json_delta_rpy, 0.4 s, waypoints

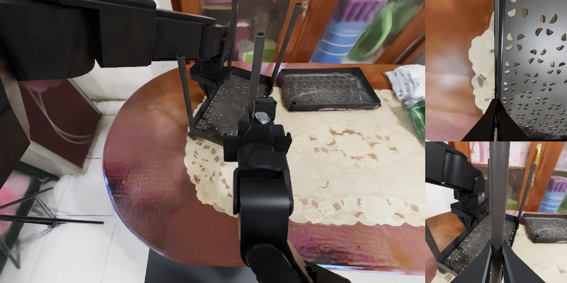R 447 -45 202, 99 -4 -14, -3 -100 6, 12. L 631 39 54, -14 7 -99, -41 -91 0, 2. Base. Camera 220 25 487, 50 1 -87, 1 -100 -1

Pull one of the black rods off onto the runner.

{"right": {"position": {"x": -11.9, "y": -89.8, "z": -39.1}, "rotation": {"roll": 0.4, "pitch": 19.8, "yaw": 2.9}, "grip": 0.00}, "left": {"position": {"x": 2.3, "y": 0.1, "z": 2.9}, "rotation": {"roll": -0.1, "pitch": 0.2, "yaw": -0.2}, "grip": 0.00}}
